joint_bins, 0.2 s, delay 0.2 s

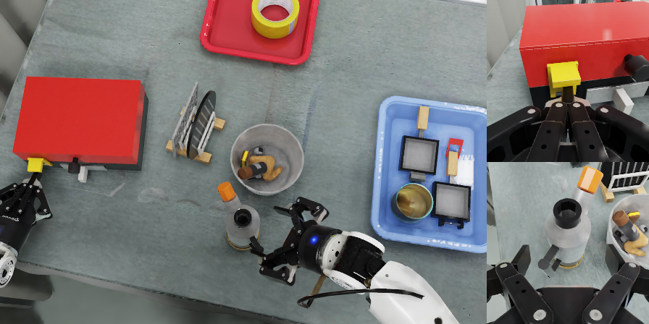R joints -27 -36 54 -110 44 -18 44, 320 -47 156, 20 70 -69, 96 -29 -1, 85. L joints 15 45 -20 -79 -41 4 22, 348 425 74, 96 -1 -29, -1 -100 0, 0. Camera 156 -42 1052, 30 6 -95, 21 -98 0

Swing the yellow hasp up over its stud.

128 128 128 128 128 128 128 248 127 128 128 128 129 128 126 0
